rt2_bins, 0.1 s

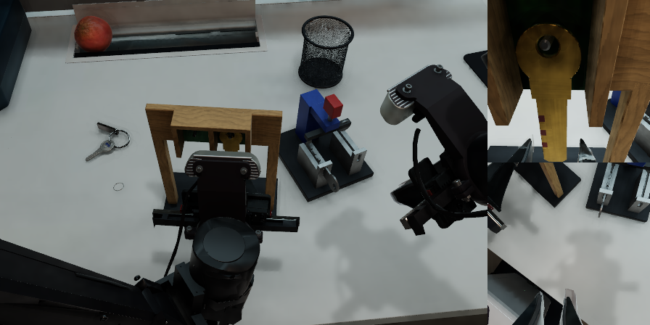R 215 -164 212, 38 35 -86, 56 -82 -8, 18. L 313 15 123, 97 -15 -17, -15 -99 1, 32. Camera -34 28 611, 60 -5 -80, -8 -100 0

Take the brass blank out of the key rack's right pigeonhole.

0 128 128 128 128 128 128 204 130 128 128 128 128 128 162
